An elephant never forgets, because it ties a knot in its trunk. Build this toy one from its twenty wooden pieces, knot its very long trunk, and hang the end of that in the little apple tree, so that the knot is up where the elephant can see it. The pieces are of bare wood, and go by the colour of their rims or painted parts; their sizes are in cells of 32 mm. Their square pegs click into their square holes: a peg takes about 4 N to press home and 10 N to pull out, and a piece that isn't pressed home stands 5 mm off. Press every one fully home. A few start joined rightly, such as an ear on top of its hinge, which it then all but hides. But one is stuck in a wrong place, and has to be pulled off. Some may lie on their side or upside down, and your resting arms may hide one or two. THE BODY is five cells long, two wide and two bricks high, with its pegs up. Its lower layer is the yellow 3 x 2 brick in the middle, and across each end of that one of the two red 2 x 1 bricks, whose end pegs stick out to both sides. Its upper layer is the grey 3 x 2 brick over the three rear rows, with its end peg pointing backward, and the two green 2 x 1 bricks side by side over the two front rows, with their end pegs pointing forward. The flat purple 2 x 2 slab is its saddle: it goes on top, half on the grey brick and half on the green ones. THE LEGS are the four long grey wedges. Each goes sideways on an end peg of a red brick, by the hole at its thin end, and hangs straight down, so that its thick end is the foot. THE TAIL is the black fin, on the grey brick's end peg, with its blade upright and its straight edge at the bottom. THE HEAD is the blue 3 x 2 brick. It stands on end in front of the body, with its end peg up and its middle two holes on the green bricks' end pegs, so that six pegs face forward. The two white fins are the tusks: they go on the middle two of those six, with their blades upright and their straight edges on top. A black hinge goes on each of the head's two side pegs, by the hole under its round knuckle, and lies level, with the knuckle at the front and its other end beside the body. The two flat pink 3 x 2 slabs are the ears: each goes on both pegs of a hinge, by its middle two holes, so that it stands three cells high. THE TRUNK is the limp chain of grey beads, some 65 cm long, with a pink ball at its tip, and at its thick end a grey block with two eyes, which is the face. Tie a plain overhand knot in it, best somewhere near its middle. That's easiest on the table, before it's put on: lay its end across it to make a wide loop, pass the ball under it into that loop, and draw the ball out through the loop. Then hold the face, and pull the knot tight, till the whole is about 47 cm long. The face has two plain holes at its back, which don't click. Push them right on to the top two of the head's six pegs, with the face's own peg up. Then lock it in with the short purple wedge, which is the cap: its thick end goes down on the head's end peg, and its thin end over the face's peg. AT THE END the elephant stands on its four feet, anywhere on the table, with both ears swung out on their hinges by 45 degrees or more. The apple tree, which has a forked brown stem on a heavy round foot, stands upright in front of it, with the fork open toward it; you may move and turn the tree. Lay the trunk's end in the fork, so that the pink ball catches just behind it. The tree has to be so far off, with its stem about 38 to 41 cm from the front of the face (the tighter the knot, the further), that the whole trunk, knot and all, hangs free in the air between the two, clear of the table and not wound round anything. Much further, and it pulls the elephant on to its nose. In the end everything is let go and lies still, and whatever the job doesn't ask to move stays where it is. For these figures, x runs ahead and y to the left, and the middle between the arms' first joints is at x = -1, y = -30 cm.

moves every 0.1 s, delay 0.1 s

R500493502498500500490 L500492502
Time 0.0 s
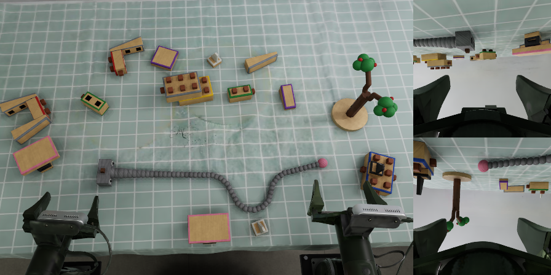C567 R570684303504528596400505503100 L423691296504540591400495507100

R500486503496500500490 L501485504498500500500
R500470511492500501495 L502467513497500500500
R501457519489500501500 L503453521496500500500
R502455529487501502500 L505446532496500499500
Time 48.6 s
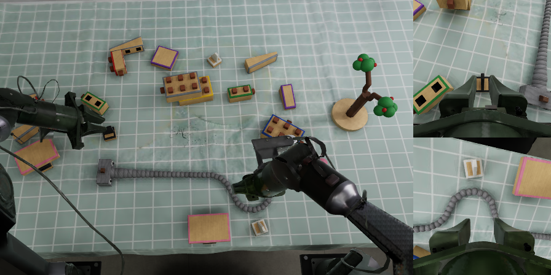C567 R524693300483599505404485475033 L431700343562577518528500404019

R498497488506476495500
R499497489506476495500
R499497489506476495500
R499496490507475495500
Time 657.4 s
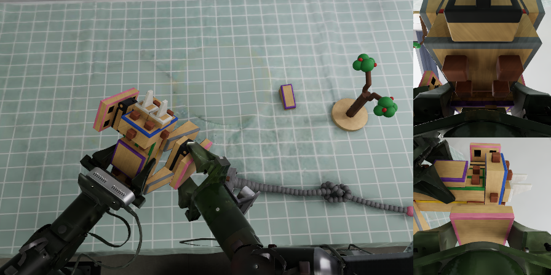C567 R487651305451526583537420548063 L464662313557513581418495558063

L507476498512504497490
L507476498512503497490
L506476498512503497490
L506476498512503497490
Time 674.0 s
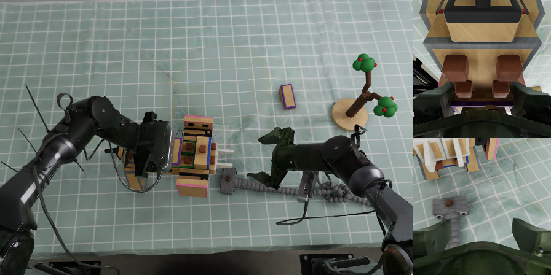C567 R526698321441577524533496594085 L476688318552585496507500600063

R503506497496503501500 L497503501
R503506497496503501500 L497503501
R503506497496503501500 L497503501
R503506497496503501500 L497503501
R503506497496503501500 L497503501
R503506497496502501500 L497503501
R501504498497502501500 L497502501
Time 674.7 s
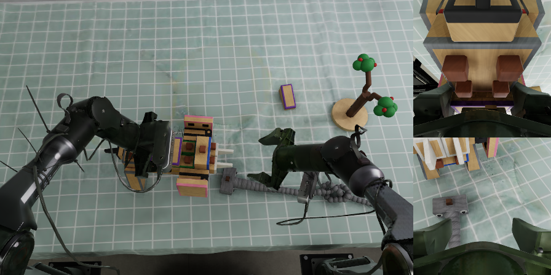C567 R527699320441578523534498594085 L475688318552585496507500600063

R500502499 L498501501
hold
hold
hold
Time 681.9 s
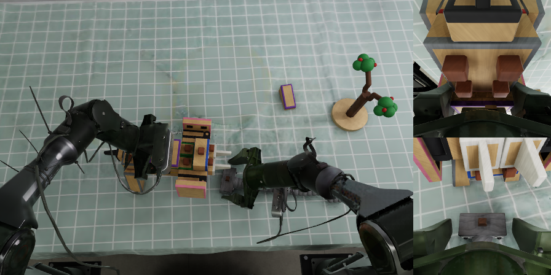C567 R510710311437576513519499598085 L475691318551586497507500600063

R503507500 L493518494496502505490
R503507500 L493519494496502505490
R503506500 L493519494496502505490
R503506500 L493518494496502505490
R503506500 L493519494496502505490
R503506500 L493519494496502505490
R502506500 L492519494496502505490
R502506500 L493518494496502505490
R502505500 L493519494496502505490
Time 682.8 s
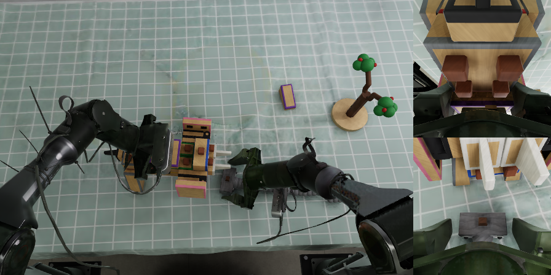C567 R510711310437577512519500598085 L475691318551586497507500600063

R502504500 L493519494496502505490
R502504500 L493518494496502505490
R502504500 L492518494496502505490
R502504500 L492519494496502505490
R502504500 L493519494496502505490
R501504500 L493518494496502505490
R501502500 L493518494496502505490
L493519494496502505490
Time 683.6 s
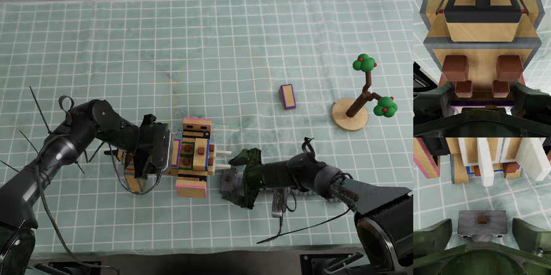C567 R510712310438577512519500598085 L475691318551586497507500600063

L493519494496502505490
L493518494496502505490
R500501499500500499460 L493518494496502505490
R500501499500500499460 L492519494496502505490
R500500500500500500460 L493519494496502505490
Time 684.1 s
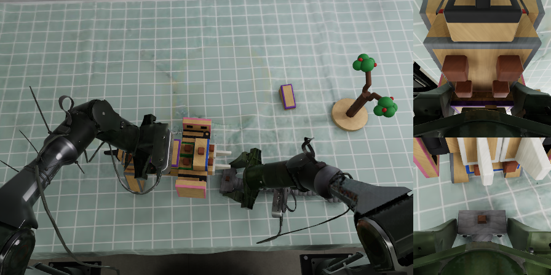C567 R510712311438578512519500598063 L475691318551586497507500600063

R500500500500500500460 L493519494496502505490
R500500500500500500460 L492518494496502505490
R500500499500500500460 L493518494496502505490
R500497499 L493519494496502505490
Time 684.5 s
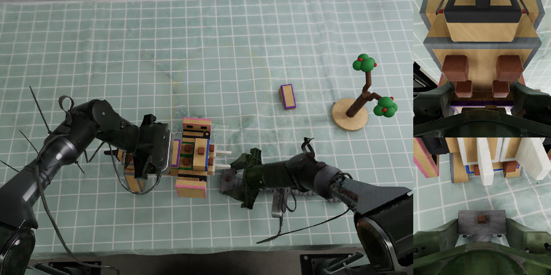C567 R510712311438578512519500598063 L475691318551586497507500600063

R500493500 L492519494496502505490
R500483500 L493518494496502505490
R499473501 L493518494496502505490
R508468502 L493518494496502505490
R517468501 L493519494496502505490
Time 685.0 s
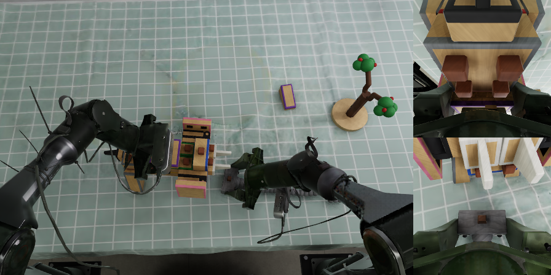C567 R512708310440579512520501598063 L475691318551586497507500600063

R528473499501498503490 L492519494496502505490
R535478498502497503490 L493518494496502505490
R525484498502497503490 L493518494496502505490
R514473498503495503490 L493519494496502505490
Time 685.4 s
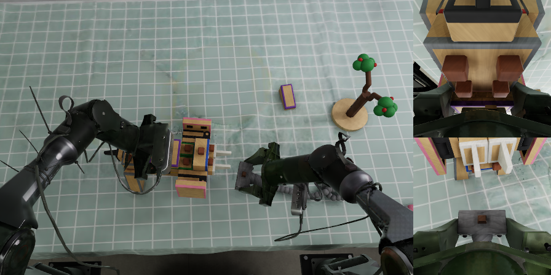C567 R522701311437577512520501598063 L475691318551586497507500600063

R507459499503493504490 L492519494496502505490
R504444501503492503490 L492518494496502505490
R501436501502493502490 L493518494496502505490
R491446505501494499490 L493519494496502505490
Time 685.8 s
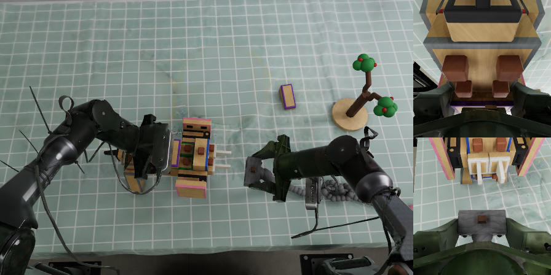C567 R523690311435575509513499599063 L475691318551586497507500600063

R481458509499496498490 L493518494496502505490
R474474511499497498490 L493518494496502505490
R474486510 L493519494496502505490
R478494508 L493518494496502505490
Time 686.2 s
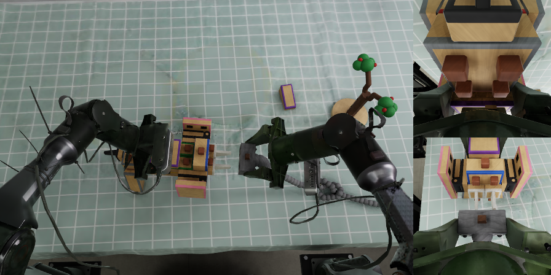C567 R517678313436577505508500600063 L475691318551586497507500600063

R482495509 L492518494496502505490
R487494509 L492519494496502505490
R489494508 L493519494496502505490
R489494507 L493518494496502505490
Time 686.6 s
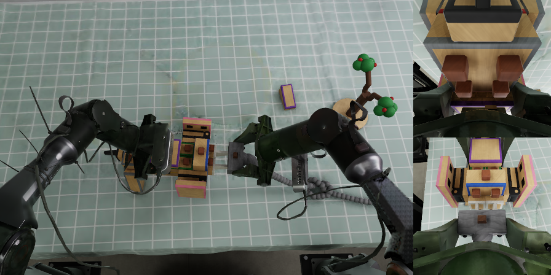C567 R512678314436577503507502600063 L475691318551586497507500600063

R489494507 L493518494496502505490
R489494507 L493519494496502505490
R492494506 L493518494496502505490
R492494506 L493518494496502505490
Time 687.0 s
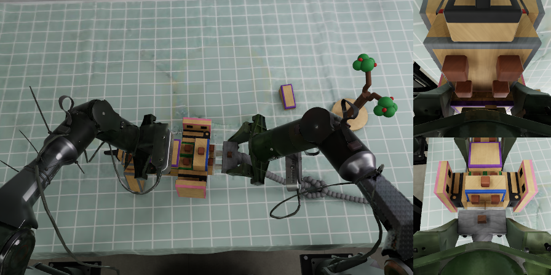C567 R509678314436577503507502600063 L475691318551586497507500600063

R492494506 L493519494496502505490
R494493506 L492519494496502505490
R496493505 L492519494496502505490
R498493505 L493518494496502505490
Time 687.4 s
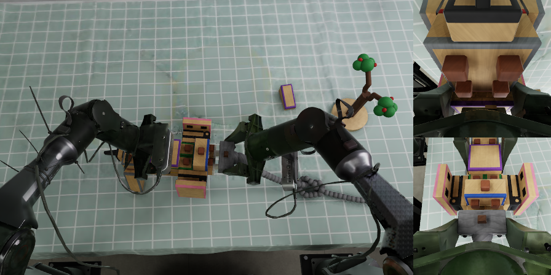C567 R508678314437577503507502600063 L475691318551586497507500600063

R498494505 L493518494496502505490
R498494505 L493519494496502505490
R498494505 L492518494496502505490
R498494505 L493519494496502505490
R498494505 L493519494496502505490
R498495504 L493518494496502505490
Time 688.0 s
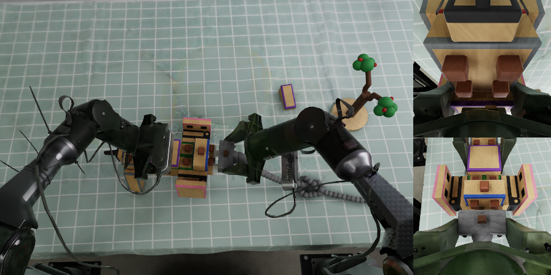C567 R508677315436577504507501600063 L475691318551586497507500600063

R499496502 L493518494496502505490
R499498501 L493519494496502505490
L493518494496502505490
L493518494496502505490
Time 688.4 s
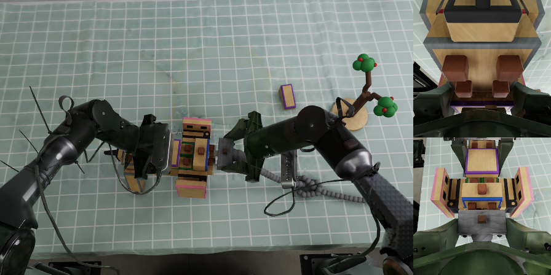C567 R507677316436577505508500600063 L475691318551586497507500600063

L493519494496502505490
R500501500 L493519494496502505490
R499503500 L493518494496502505490
R498506500 L493518494496502505490
R498509499500499501490 L493519494496502505490
R498510498 L493518494496502505490
R499508497 L493518494496502505490
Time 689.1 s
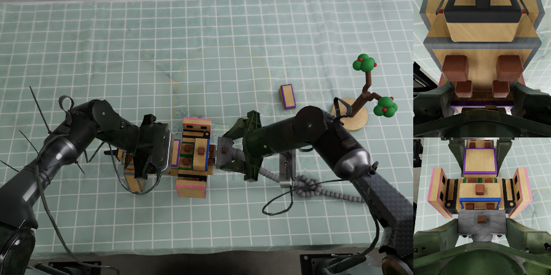C567 R507678316436576506508499600063 L475691318551586497507500600063

R499506497 L493519494496502505490
R499504497 L493519494496502505490
R496504497 L493518494496502505490
R493504497 L492518494496502505490
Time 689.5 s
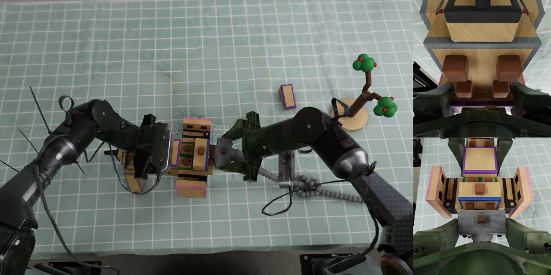C567 R506679316436576506508499600063 L475691318551586497507500600063

R494503497 L492519494496502505490
R495500498499500502490 L493518494496502505490
R494498498498501503490 L493518494496502505490
R495498498499501503490 L493519494496502505490
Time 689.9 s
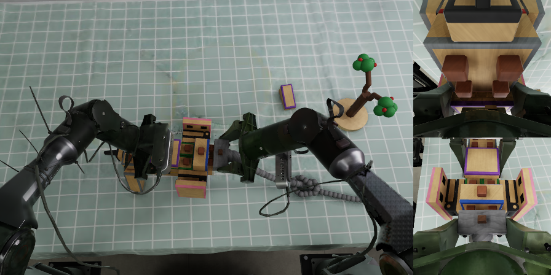C567 R505679316436576505507499600063 L475691318551586497507500600063

R496498498 L492519494496502505490
R496498498 L493519494496502505490
R496498498 L493518494496502505490
R497498498 L492519494496502505490
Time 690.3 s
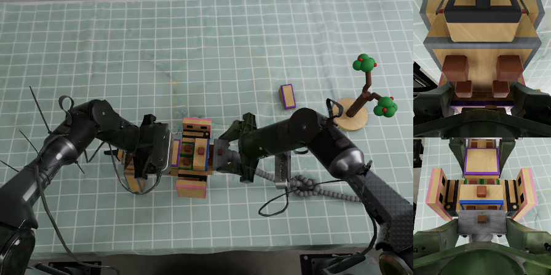C567 R505679316435576505507500600063 L475691318551586497507500600063

R496498498 L493519494496502505490
R496498498 L493518494496502505490
R497498498 L493518494496502505490
R496498498 L492519494496502505490
R496498498 L492519494496502505490
R496498498 L493518494497502505490
R497498498 L493518494496503505490
R497498498 L493518494496502505490
R497497498 L493518494496502505490
R497497498 L493519495497502505490
R497497498 L493519494496502505490
R497497498 L493518494496502505490
R497497498 L493518494496502505490
R497498498 L493519494496502505490
R497498498 L493518494496502505490
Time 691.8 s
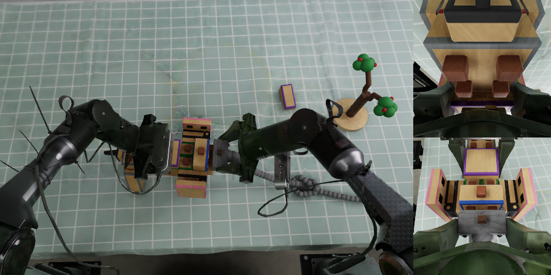C567 R504680316435576505508500600063 L475691318551586497507500600063

R498497499 L493518494496502505490
R498497499 L493518494496502505490
R498497499 L493518494496503505490
R498497499 L493518494497502505490
R498497499 L493519494497502505490
R495498500 L494518494496502505490
R491497500 L495517494496502504490
R489496500499500502490 L497517493496502504490
R487494500 L499516493496502503490
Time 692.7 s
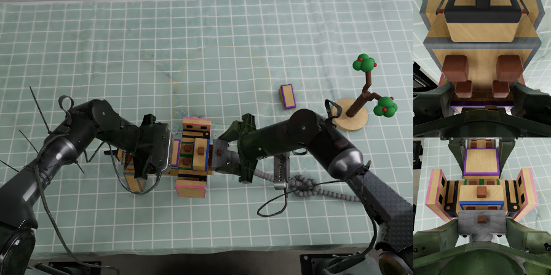C567 R503680316435576505508500600063 L475691318551586497507500600063

R492494501 L498516493496502503490
R492493500500500503490 L501515492496502502490
R490491500500501504490 L503514491495502501490
R489490501500501504490 L504513491495502501490
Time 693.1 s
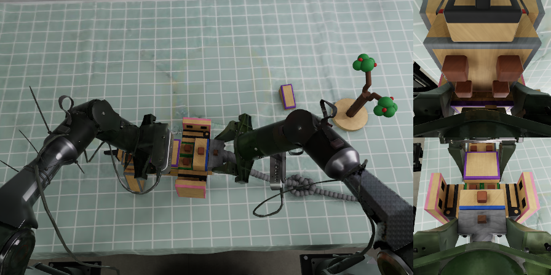C567 R502680316434575505508500600063 L474691318552586497507500600063

R488489500499500505490 L506513491495502501490
R487488499499500505490 L507513490495502500490
R486488499499500506490 L507512490495502500490
R487488500500501506490 L507512490495502500490
R487488500500501505490 L507512490495502500490
R487488500499500505490 L507512490495502500490
R487488499499500505490 L507513490495502500490
R487488499499500505490 L507512490495502500490
R487488500500501505490 L507512490495502500490
R487488500500501505490 L507512490495502500490
R487488500499501505490 L507513490495502500490
R487488499499500505490 L507512490495502500490
R489490499499500504490 L502515492495502502490
R492492499500500503490 L497517493496502504490
R493493500 L494518494496502505490
R494495500500500502490 L491519495497502505490
R494495499500500502515 L492519495497502505490
R494494499500500502515 L492518495496502505490
R494494499500500502512 L493518494496502505490
L493518494497502505490
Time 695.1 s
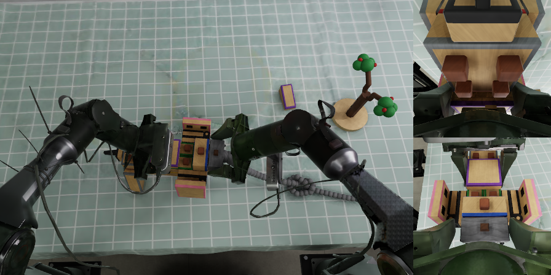C567 R499678315431573504508502600077 L474691318552586497507500600063

R504501502 L493518494497502505490
R505502502 L493519494496502505490
R505501501 L493519494496502505490
R505501501 L493518494497502505490
R508493501 L493518494497502505490
R511486501 L493519495496502505490
R517477502502500498500 L492519495496502505490
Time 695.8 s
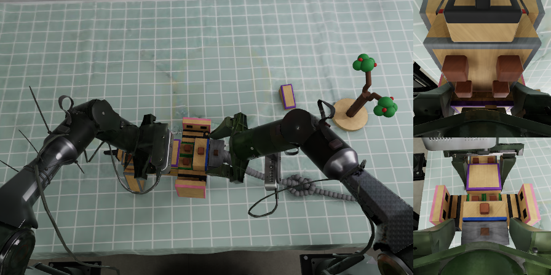C567 R499676316431572505509501600077 L474691318552586497507500600063

R521473501502498497500 L492518494497502505490
R526479507507496494500 L493518494497502505490
R528486512512494492500 L493519494496502505490
R531496517516492490500 L493519494496502505490
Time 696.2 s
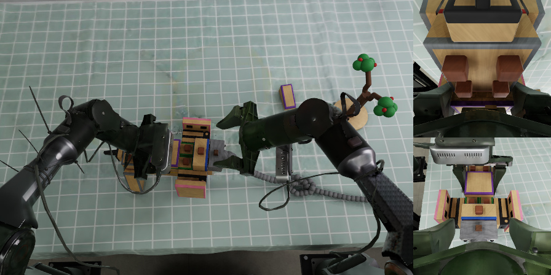C567 R505666318432573509507494600077 L474691318552586497507500600063

R532501520519490489500 L493518494497502505490
R533504522520489487481 L493518494496502505490
R532506523520489486481 L493519494496502505490
R529511526520488486491 L493519494497502505490
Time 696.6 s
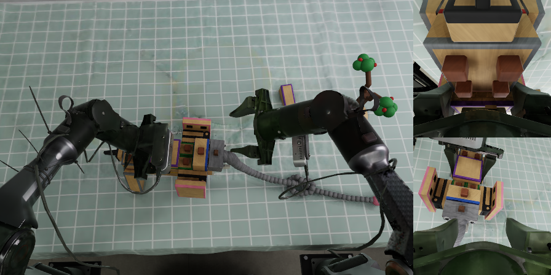C567 R512666324436575516497476597063 L474691318552586497507500600063

R527516528520488485500 L493518494497502505490
R525521531520488485500 L493518494496502505490
R524525532519489484500 L493519495496502505490
R524527531518489483500 L493519495497502505490
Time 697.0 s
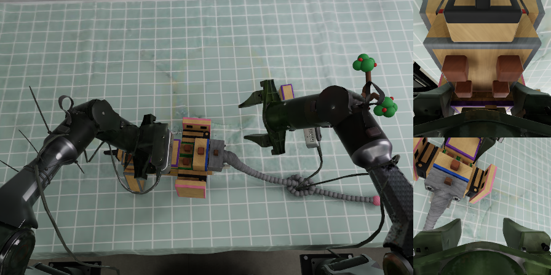C567 R518668333442577526481456588059 L474691318552586497507500600063

R525529529517488482500 L493518494497502505490
R526530526516488482500 L493518494496502505490
R526530525515488481500 L492519495496502505490
R526529524514487481500 L492519495497502505490
